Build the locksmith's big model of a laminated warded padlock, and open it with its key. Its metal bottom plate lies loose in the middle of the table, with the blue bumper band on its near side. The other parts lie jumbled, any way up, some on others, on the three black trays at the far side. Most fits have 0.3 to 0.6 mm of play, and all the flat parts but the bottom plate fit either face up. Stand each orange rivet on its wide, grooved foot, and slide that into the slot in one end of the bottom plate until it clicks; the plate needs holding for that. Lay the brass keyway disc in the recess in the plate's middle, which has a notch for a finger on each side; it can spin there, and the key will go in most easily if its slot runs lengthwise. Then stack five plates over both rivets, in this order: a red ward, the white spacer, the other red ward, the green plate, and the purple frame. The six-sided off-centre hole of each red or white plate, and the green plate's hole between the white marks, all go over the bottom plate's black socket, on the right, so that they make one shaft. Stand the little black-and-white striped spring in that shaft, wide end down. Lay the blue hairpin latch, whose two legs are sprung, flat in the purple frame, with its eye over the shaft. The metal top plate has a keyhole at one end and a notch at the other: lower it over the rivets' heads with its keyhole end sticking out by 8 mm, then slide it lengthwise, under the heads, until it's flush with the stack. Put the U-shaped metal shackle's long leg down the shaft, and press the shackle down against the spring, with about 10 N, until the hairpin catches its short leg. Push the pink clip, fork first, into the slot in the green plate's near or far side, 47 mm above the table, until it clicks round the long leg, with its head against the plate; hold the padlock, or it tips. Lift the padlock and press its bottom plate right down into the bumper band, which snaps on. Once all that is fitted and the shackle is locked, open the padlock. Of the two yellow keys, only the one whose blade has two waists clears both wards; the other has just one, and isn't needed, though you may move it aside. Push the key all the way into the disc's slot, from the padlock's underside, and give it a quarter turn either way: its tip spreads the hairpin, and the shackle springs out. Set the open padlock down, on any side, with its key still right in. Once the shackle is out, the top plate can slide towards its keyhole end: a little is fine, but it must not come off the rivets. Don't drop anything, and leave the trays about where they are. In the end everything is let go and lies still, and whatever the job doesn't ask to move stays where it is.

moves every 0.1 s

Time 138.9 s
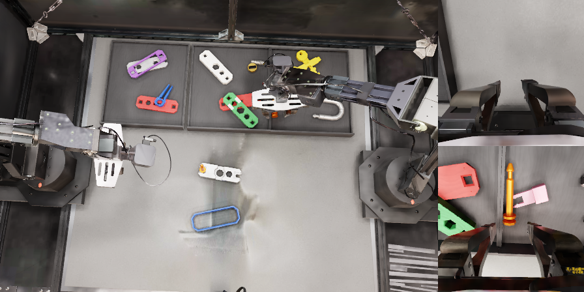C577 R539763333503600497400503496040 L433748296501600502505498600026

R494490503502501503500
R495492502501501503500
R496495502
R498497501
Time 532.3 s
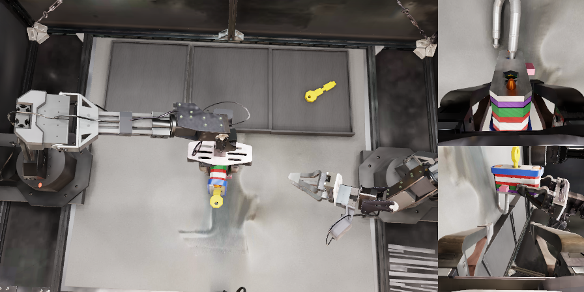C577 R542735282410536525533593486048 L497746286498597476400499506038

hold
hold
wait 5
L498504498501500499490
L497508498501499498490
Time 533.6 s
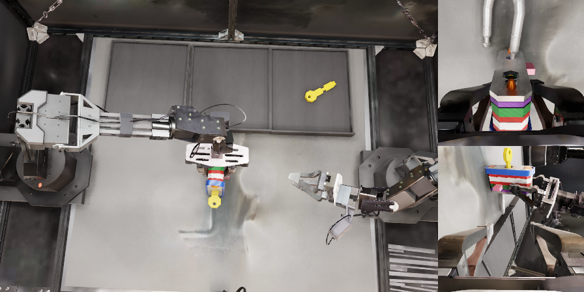C577 R542735282410536525533593486048 L496751286498597477400499505038

L493501498
L494500497
L495501498
L496500497
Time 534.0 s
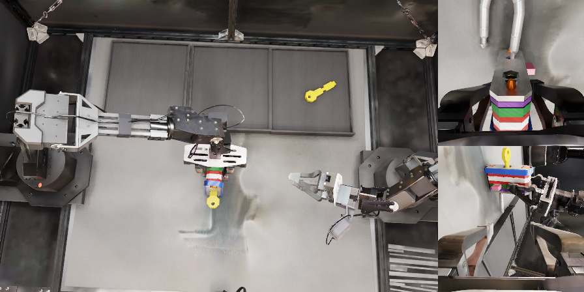C577 R542735282410536525533593486048 L495753286499597477400500505038

L496502498
L496502498
L496503498
L496502498
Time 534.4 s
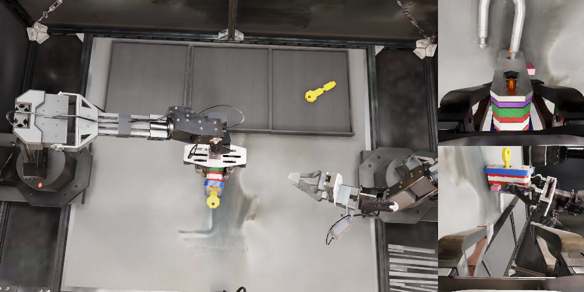C577 R542735282410536525533593486048 L495753286499597477400500505038

L496501498
L496501498
L496501498
L496502498
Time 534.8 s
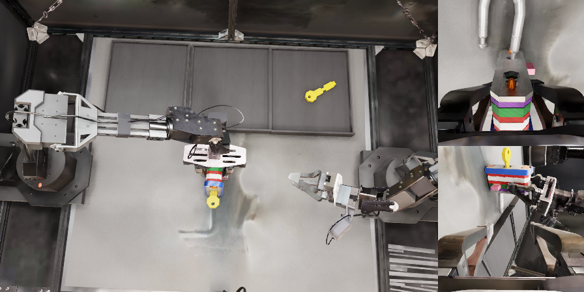C577 R542735282410536525533593486048 L495753286500597477400501505038

L496501498
L497501498
L497501499
L499501499
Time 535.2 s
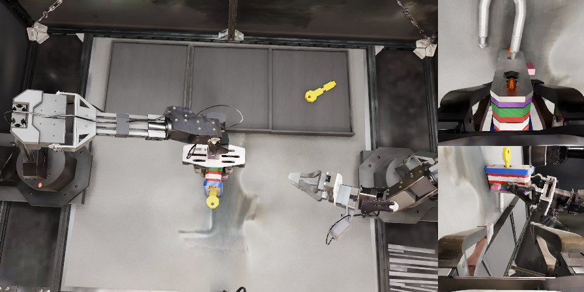C577 R542735282410536525533593486048 L494753286500597477400501505038

hold
L499503499
L499504499
L499504499
L499504499
L499504499
L499504500
L499504499
L499504499
L499504499
L499504500
L499503499
L499503500
L499504500
L499503499
L499504499500500501515
L499503499500500501515
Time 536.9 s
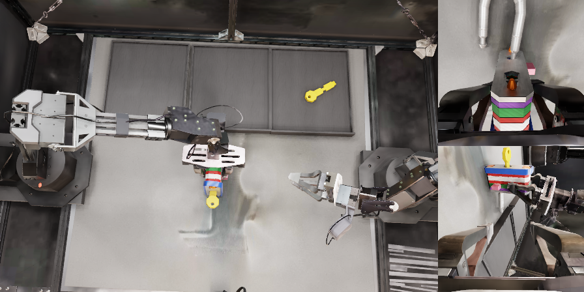C577 R542735282410536525533593486048 L494754286500597477400501505044

L499502499500500501513
L501499500
L501498500
L502498500
L501498500
L502498500
L502498500
L502498500
L502498501
L501499501
hold
L501498501
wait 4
L500478506
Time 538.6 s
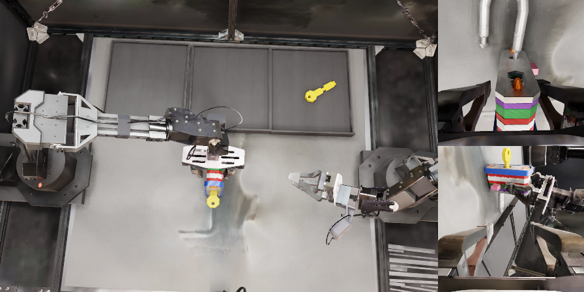C577 R542735282410536525533593486048 L494754286498597477400500505052

L500455512
L491443516
L484443520
L472462519
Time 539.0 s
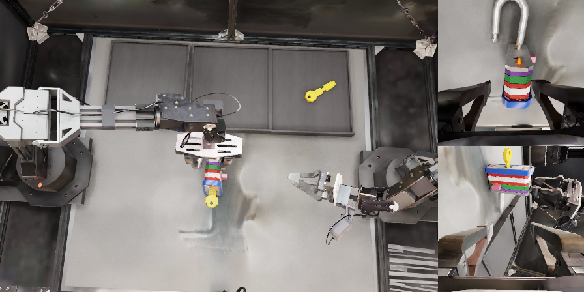C577 R542735282410536525533593486048 L490737290498597476400500505052

L465478516
L458491511
L470498508
L470499509
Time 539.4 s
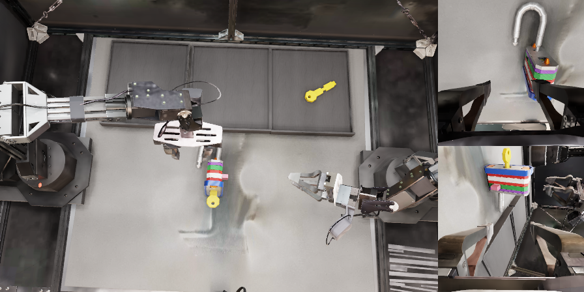C577 R542735282410536525533593486048 L479732294500597477400501505052

L464500509
L461499511
L470500509
L474501507
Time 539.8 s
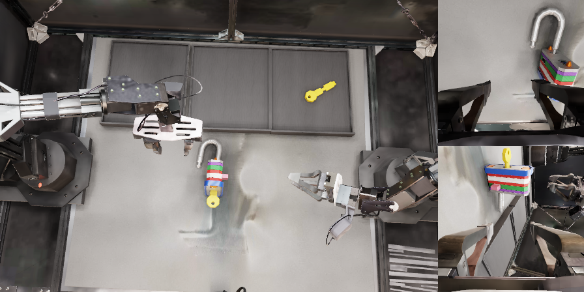C577 R542735282410536525533593486048 L469730297500597477400501505052

L475502506
L477503505
L480503506
L483504505
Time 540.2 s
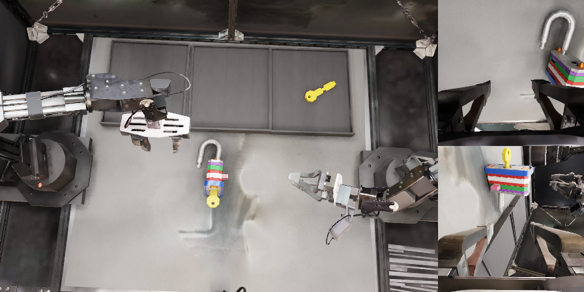C577 R542735282410536525533593486048 L463729298501597477400502505052

L485505504
L488504504
L488504503
L488505504
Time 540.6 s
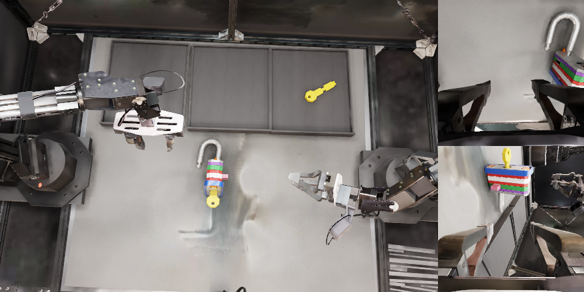C577 R542735282410536525533593486048 L459728299501597477400502505052

L488505503
L490505503
L493505502
L495506502
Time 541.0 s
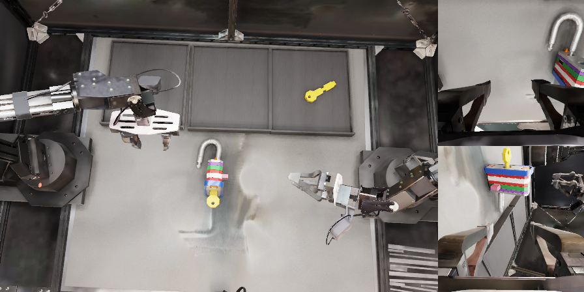C577 R542735282410536525533593486048 L458728299501597477400502505052

L497506502
L497506502
L498506501
L498505501
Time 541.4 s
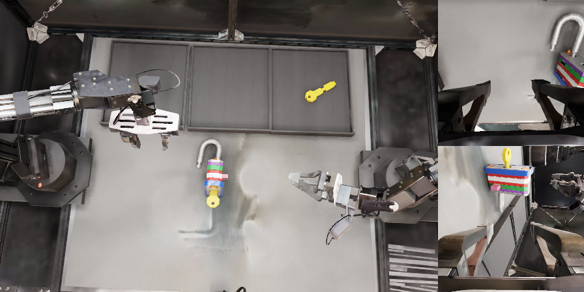C577 R542735282410536525533593486048 L457729300500597477400501505052

L499502501
L499502500
hold
hold
